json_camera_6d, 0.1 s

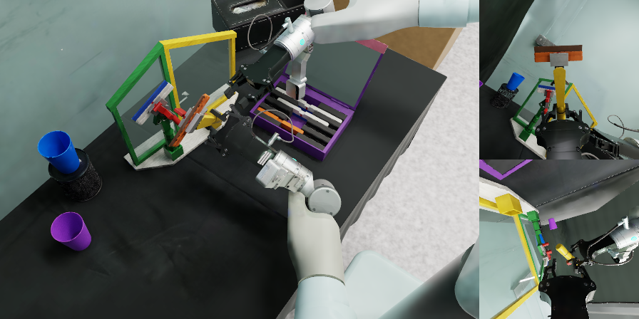R -2 -131 840, -69 71 -14, 63 51 -58, 40. L -51 -75 780, -81 -58 1, 57 -80 -21, 22. Camera 840, 0 -52 -86
{"right": {"position": [-0.002, -0.131, 0.840], "rotation": [0.343, 0.494, 0.799, 0.634, 0.507, -0.584], "gripper": 0.040}, "left": {"position": [-0.051, -0.075, 0.780], "rotation": [-0.129, 0.168, -0.977, 0.568, -0.795, -0.211], "gripper": 0.022}}

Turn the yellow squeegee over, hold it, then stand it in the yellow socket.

{"right": {"position": [-0.006, -0.131, 0.839], "rotation": [0.275, 0.364, 0.890, 0.701, 0.558, -0.445], "gripper": 0.040}, "left": {"position": [-0.052, -0.075, 0.780], "rotation": [-0.128, 0.167, -0.978, 0.569, -0.795, -0.210], "gripper": 0.000}}
